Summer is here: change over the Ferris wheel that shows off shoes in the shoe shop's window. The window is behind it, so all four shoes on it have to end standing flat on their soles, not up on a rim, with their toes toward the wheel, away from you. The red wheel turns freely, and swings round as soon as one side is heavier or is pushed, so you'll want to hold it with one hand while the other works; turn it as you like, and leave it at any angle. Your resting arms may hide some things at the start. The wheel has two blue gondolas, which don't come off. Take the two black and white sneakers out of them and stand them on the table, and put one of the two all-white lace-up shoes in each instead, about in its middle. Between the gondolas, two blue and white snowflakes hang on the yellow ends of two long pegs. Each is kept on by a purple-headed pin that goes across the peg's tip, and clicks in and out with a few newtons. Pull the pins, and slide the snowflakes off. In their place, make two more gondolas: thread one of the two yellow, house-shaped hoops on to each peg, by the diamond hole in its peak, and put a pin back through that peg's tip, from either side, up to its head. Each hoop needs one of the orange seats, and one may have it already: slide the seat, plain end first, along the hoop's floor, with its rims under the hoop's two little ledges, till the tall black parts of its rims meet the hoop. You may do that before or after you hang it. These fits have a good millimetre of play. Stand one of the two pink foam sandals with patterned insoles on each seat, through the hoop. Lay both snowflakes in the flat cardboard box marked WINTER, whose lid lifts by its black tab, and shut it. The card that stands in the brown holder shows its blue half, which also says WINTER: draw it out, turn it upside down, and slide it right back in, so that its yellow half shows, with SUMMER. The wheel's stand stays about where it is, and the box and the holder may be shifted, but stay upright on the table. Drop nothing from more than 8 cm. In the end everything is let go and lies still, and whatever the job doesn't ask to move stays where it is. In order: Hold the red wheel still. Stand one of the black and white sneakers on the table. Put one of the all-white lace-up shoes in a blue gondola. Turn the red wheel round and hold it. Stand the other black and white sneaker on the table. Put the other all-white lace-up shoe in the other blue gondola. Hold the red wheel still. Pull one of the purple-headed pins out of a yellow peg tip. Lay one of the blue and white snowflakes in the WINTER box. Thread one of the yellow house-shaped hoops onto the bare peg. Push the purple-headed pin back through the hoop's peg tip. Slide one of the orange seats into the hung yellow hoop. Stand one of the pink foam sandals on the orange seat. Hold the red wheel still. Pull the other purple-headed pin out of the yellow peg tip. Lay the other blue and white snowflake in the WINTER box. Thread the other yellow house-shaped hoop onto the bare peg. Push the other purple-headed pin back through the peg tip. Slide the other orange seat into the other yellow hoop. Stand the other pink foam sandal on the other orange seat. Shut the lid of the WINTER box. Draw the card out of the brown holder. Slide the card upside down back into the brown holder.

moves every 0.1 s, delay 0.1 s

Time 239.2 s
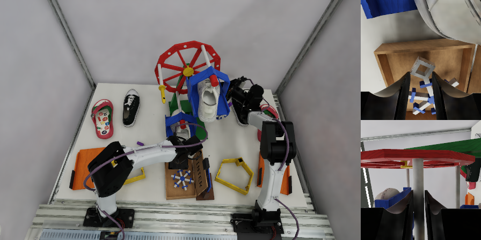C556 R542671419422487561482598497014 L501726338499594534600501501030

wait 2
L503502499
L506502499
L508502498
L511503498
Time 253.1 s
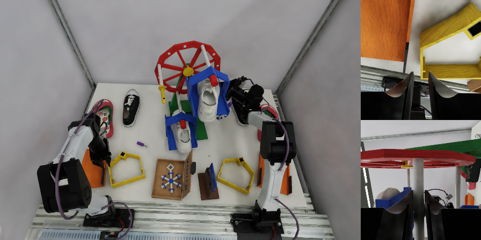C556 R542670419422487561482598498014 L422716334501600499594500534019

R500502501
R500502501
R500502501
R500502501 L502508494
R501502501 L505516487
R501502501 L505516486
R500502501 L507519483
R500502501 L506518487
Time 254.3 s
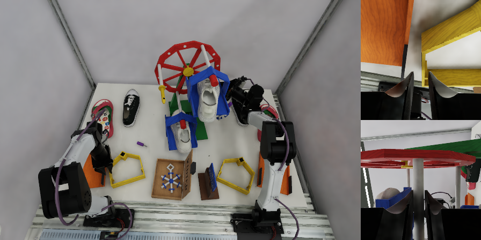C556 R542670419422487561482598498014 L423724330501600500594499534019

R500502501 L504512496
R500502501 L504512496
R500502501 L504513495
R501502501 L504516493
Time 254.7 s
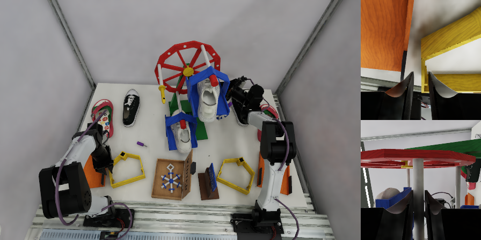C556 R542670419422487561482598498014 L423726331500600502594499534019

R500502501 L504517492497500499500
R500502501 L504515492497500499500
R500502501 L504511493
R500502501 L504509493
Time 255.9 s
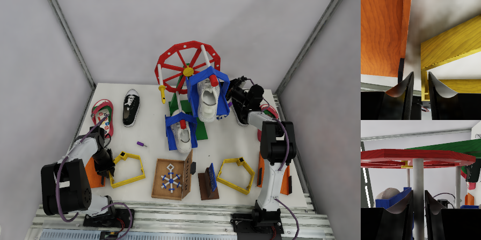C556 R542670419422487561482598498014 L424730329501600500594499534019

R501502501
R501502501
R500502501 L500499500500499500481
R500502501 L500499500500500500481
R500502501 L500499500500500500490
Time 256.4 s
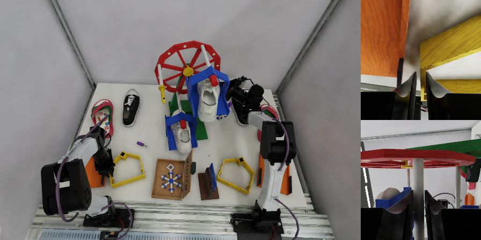C556 R542670419422487561482598498014 L424730329501600500594499534005

R500502501
R500502501
R501502501
R500502501
R500502501
R500502501
R500502501
R500502501
R500502501
R501502501
R500502501
R500502501 L500485501
R500502501 L500471501
R500502501 L501461505503500501496
R500502501 L502457508506501501496
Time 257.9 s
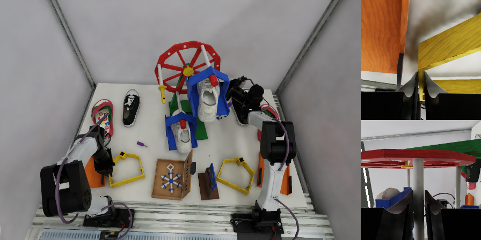C556 R542670419422487561482598498014 L424725330501600501594499534005

R500502501 L507465512510502502496
R500502501 L511474515514503503496
R500502501 L513480521519504503496
R500502501 L513482528523503504496
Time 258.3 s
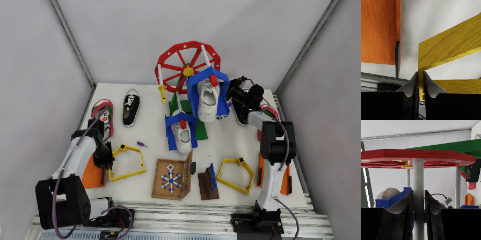C556 R542670419422487561482598498014 L428716333500599514596496528005

R500502501 L511485532525502504496
R500502501 L511488535526502505496
R500502501 L511490537526502505496
R500502501 L510488540528502505496
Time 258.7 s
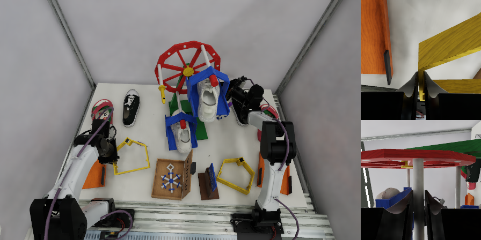C556 R542670419422487561482598498014 L433712340499593536598493520005

R500502501 L510485543530502505496
R500502501 L510483544531502505496
R500502501 L511479545532501504496
R500502501 L513475545533501503496
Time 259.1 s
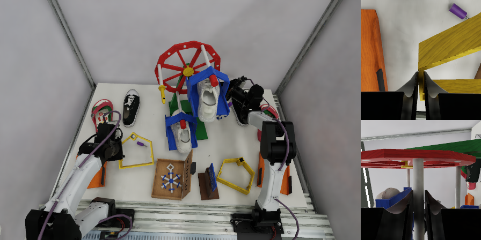C556 R542670419422487561482598498014 L437710347499583556599493512005

R500502501 L516470543534501501496
R500502501 L519465541535501500496
R500502501 L522459538535500498496
R500502501 L525454536535500496496
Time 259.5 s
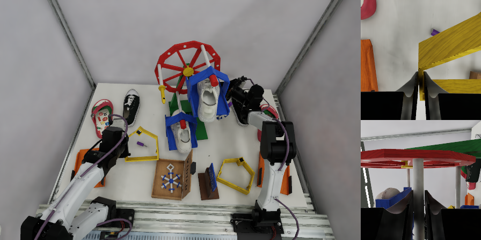C556 R542670419422487561482598498014 L444705354502566575600493503005

R500502501 L527449530535499496496
R500502501 L528446525535498495496
R500502501 L528442516534495496496
R500502501 L527439509533492497496
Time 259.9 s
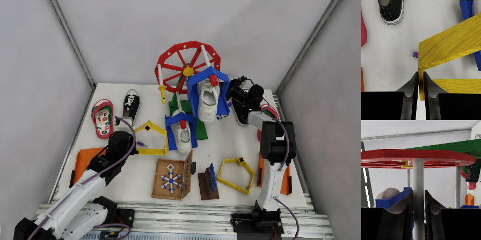C556 R542670419422487561482598498014 L455695358509545589600492494005

R500502501 L526435497531487500496
R500502501 L523434489530483501496
R500502501 L519431480528479503496
R500502501 L515426477528475503496
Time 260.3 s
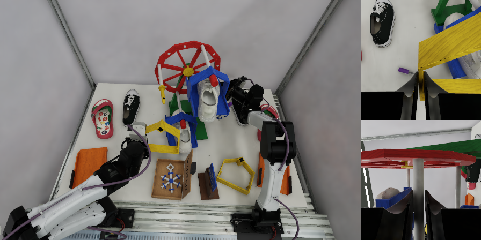C556 R542670419422487561482598498014 L468684353510526596600499490005

R500502501 L506431488524475501496
R500502501 L497441499520476498496
R500502501 L486458511513479495496
R500502501 L485468514509484493496
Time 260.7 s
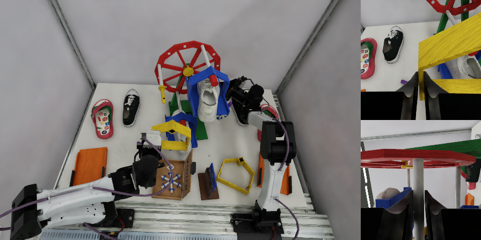C556 R542670419422487561482598498014 L475670349496504600600509504005

R500502501 L489475514506490492496
R500502501 L492480514504493493496
R500502501 L495483514504495494496
R500502501 L498486514503497494496
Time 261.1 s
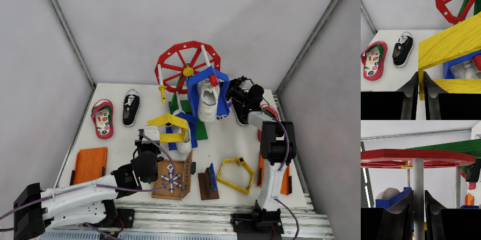C556 R542670419422487561482598498014 L471667352488502599599507512005

R500502501 L499487513503498494496
R500502501 L502487510503499494496
R500502501 L504487508503500494496
R500502501 L505488506503500495496
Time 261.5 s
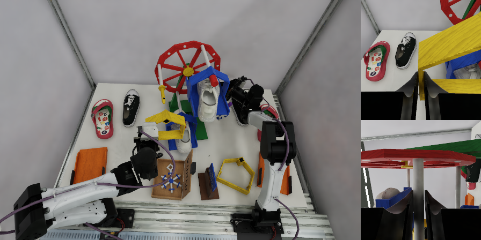C556 R542670419422487561482598498014 L470666353487502599599507513005

R500502501 L504488506503500495496
R500502501 L503487506503499494496
R500502501 L503487506503499494496
R500502501 L502488505503499494496
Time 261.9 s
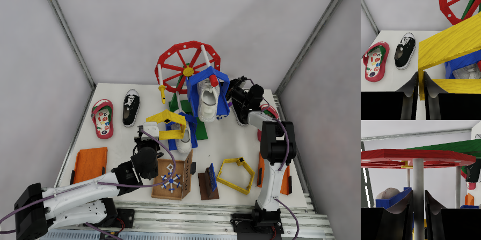C556 R542670419422487561482598498014 L471665354486501599599506513005

R500502501 L502492503503500496496
R500502501 L501496501502500497496
R500502501
R500502501
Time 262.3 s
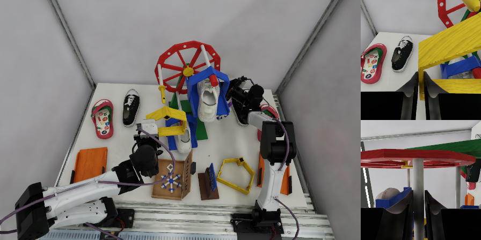C556 R542670419422487561482598498014 L471663355486499599599501514005

R500502501 L500502500
R500502501 L499503500
R500502501 L500503500
R500502501 L499502499
R500502501 L499502499
R500502501 L499502499
R500502501 L499502499
R500502501 L499502499
R500502501 L499502499
R500502501 L500502499
R500502501 L500502499
R500502501 L500502500
R500502501 L500502500
R500502501 L500502500
R500502501 L498503502
R500502501 L497505504
R500502501 L497505506
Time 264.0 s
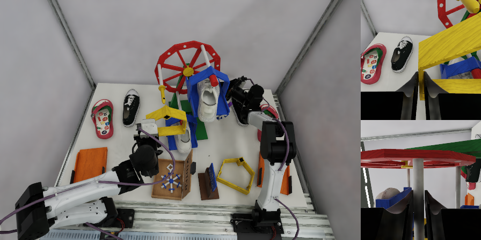C556 R542670419422487561482598498014 L471663355486499599599501514005

R500502501 L497506507
R500502501 L498506508
R500502501 L499506507
R500502501 L500506505
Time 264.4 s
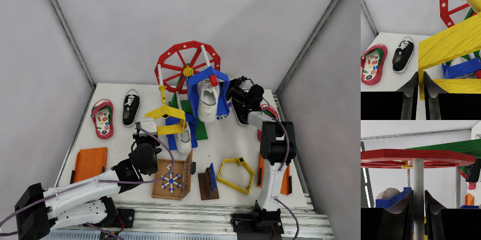C556 R542670419422487561482598498014 L470664357485499599599502515005

R500502501 L501504504
R500502501 L502503503
R500502501 L501503502
R500502501 L501503502
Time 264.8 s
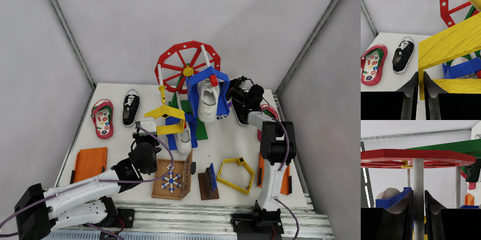C556 R542670419422487561482598498014 L470664358486499599599502514005

R500502501 L501503502
R500502501 L501502502
R500502501
R500502501
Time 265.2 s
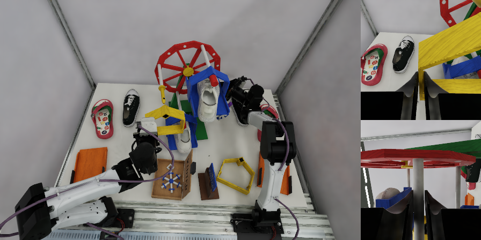C556 R542670419422487561482598498014 L470665358486500599599503514005

R500502501
R500502501
R500502501
R500502501
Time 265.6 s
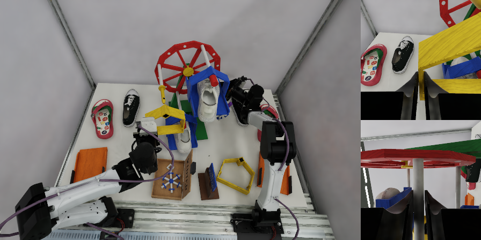C556 R542670419422487561482598498014 L470665358486500599599502514005

R500502501
R500502501
R500502501 L499500503501501499496
R500502501 L499499505
R500502501 L499498508
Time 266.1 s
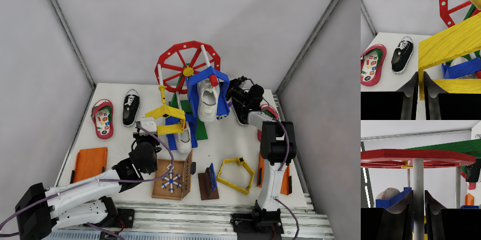C556 R542670419422487561482598498014 L469665359486499599599502514005

R500502501 L501496508502501499496
R500502501 L502496506
R500502501 L503496503
R500502501 L502496501
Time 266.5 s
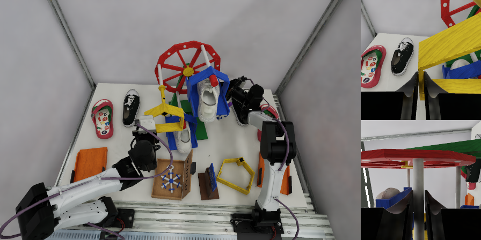C556 R542670419422487561482598498014 L469665361486498599599500514005

R500502501 L501497500
R500502501 L501498500
R500502501
R500502501
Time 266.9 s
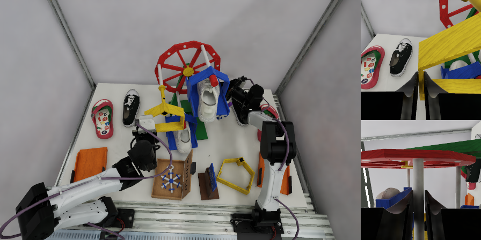C556 R542670419422487561482598498014 L469665361487498599599499513005

R500502501
R500502501
R500502501 L500498503
R500502501 L500497505
R500502501 L500497508
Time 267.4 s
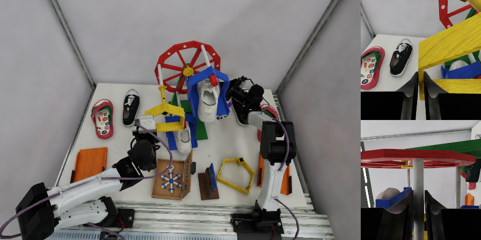C556 R542670419422487561482598498014 L469665361487498599599500513005

R500502501 L500497509
R500502501 L500495510
R500502501 L500495511
R500502501 L500495509
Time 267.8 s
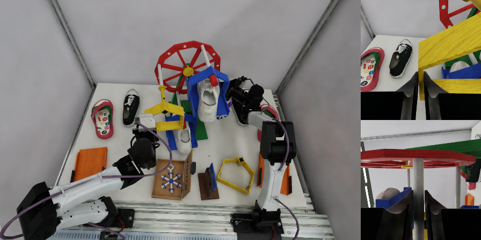C556 R542670419422487561482598498014 L469665363488498599599500512005

R500502501 L500496509
R500502501 L499497509
R500502501 L499497510
R500502501 L499497510
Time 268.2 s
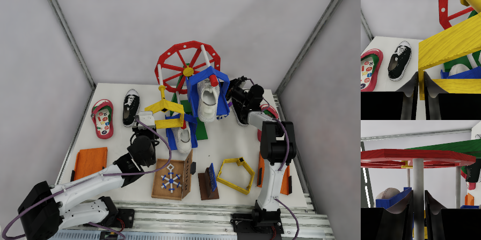C556 R542670419422487561482598498014 L469665366488497599599499512005

R500502501 L499498510
R500502501 L499498510
R500502501 L499498510
R500503501 L499498511
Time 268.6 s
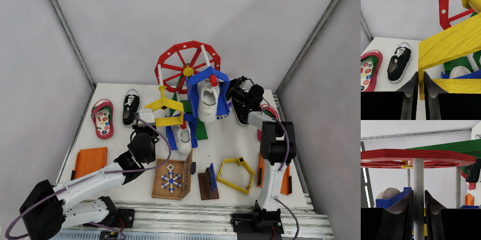C556 R542670419422487561482598498014 L469665368488497599599499512005

R500503501 L499498510
R500503501 L499498510
R500503501 L499499510
R500503501 L499499510
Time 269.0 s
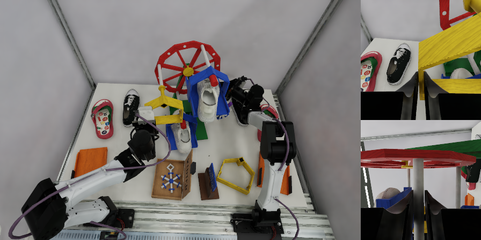C556 R542670419422487561482598498014 L468665371488497599599499512005

R500503501 L499499511
R500503501 L499499511
R500503501 L499499510
R500503501 L499499510
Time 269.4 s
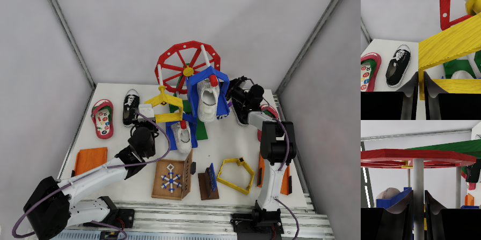C556 R542670419422487561482598498014 L468665373488497599599499512005

R500503501 L499499511
R500503501 L500500500500500500496
R500503501 L500500500
R500503500
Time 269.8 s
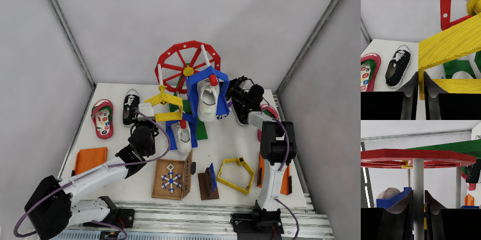C556 R542670419422487562482598499014 L468665374488497599599499512005

R500503500
R500503500 L499500502
R500503500 L499500505
R500503500 L499500506499500501496
R500503500 L498500508
R500503500 L498500511498499501496
R499503500 L498500512
R500503500 L500500500500500500496
R499503499 L500500500
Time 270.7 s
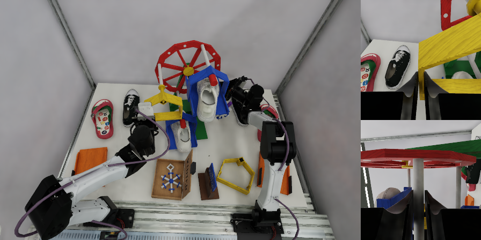C556 R542670420423487562482598499014 L468665375488497599599498512005

R499503499
R499503499
R499503499 L499500502
R499503499 L499500505499500501496
R499503499 L499500506
R499503499 L498500509
R499503499 L498500511498499501496
R499503499 L498500511
R499503499 L497500513497499501496
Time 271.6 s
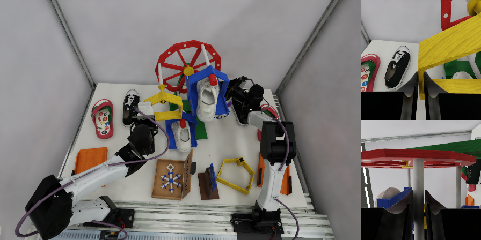C556 R542670420423487563482598499014 L468665376488497599599498512005

R499503498 L497500515497499502496
R499503498 L500500500500500500496
R498503498 L500500500
R498503497499497500490
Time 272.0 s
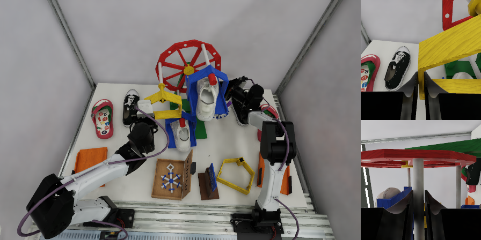C556 R542670420424487563482598499014 L467665377488497599599498512005

R498503497499497500490
R498503497499497500490 L499500502
R498503497 L499500505499500501496
R498502497 L499500505
R498502497 L498500508498500501496
R498502497 L498500511
R498502497 L500500500500500500496
R498502497
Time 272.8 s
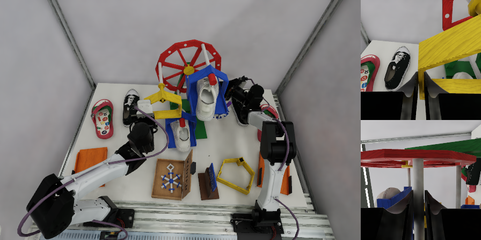C556 R542670420424487563482598498014 L467665377488497599599498512005

R498502498
R498502498
R499502498 L499500498498499501496
R499502498 L499500496497499501496
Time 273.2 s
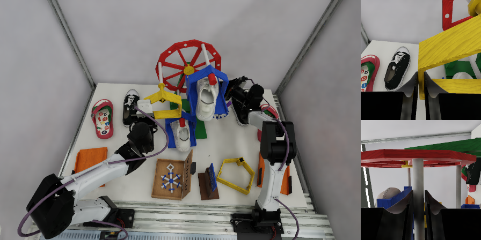C556 R542670420423487563482598498014 L467665377488497599599498512005

R499502498 L498500495496499502496
R499502498 L498500493495499502496
R499502498 L498500494495499502496
R498503498 L498500495495498502496
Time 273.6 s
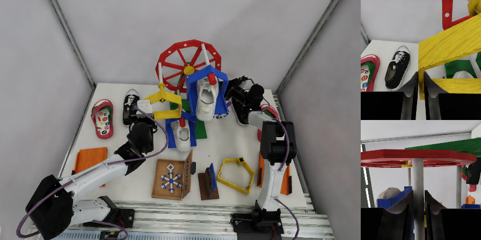C556 R543670420423487563482598498014 L467665377489498599599499511005

R498503498 L499500496496498501496
R499503498 L499500497497498501496
R499503498 L499500497497499501496
R498503498 L499500497497499501496
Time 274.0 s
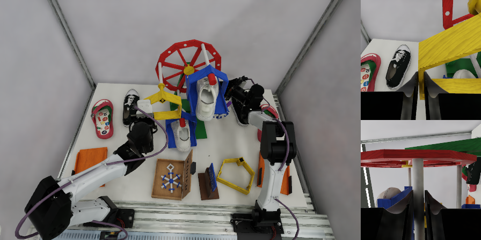C556 R543670420423487563482598498014 L467665376489499599599499511005

R498503498 L499500497497499501496
R498503498 L499500498
R499503498
R498503498
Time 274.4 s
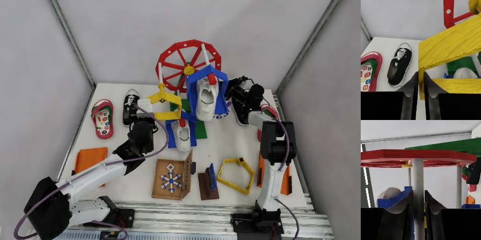C556 R543670420423487563482598498014 L467665376488502599599501512005

R498503498
R498503498
R498503498 L499500503
R498503498 L499500506
R499503498 L499500508
R498503498 L500500510
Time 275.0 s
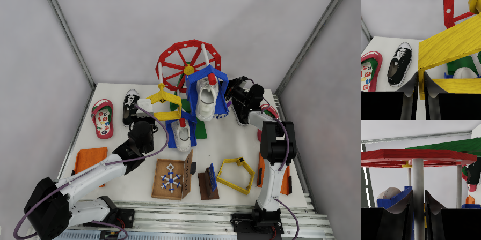C556 R543670420423487563482598498014 L467665376488502599599501512005

R498503498 L500500513
R498503498 L499500514
R498503498 L500501515501501500496
R498503498 L500501515
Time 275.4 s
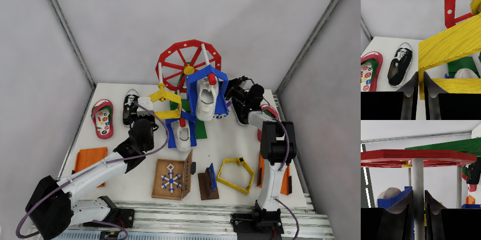C556 R543670420423487563482598498014 L466665378487503599599501512005

R498503498 L500501515
R498503498 L500501515
R498503498 L500501515
R498503498 L500501515
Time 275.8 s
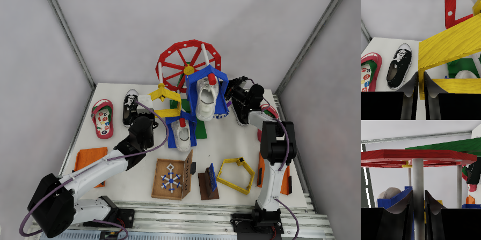C556 R543670420423487563482598498014 L466665380488503599599500512005

R498503498 L500501513
R498503498 L500501510
R499503498 L501501508
R498503498 L501501507
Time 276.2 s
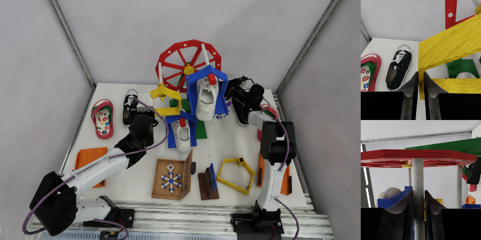C556 R543670420423487563482598498014 L466665381488503599599500512005

R498503498 L501501507
R498503498 L501501507
R498503498 L501500506
R498503498 L501500504
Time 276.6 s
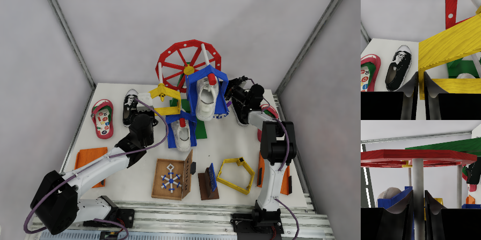C556 R543670420423487563482598498014 L466665383487502599599500513005

R498503498
R498503498
R498503498
R498503498
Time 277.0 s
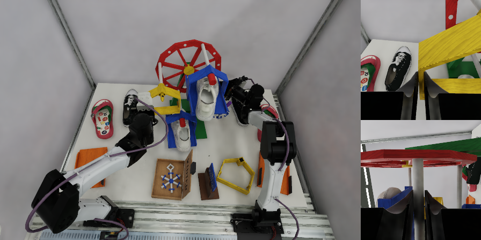C556 R543670420423487563482598498014 L466665383488502599599500512005

R498503498 L501501500500501501531
R498503498 L501501500500501500531
R498503498 L501500500501501500527
R498503498 L499499499
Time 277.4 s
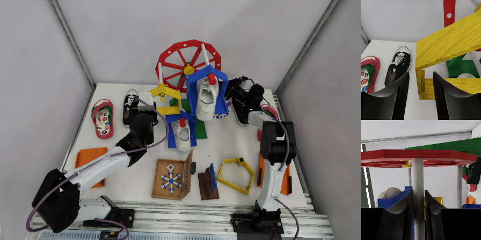C556 R543670420423487563482598498014 L467665384489502599599502511035

R498503498 L498498498
R498503498 L498498498
R498503498 L498499498
R498503498 L499499492
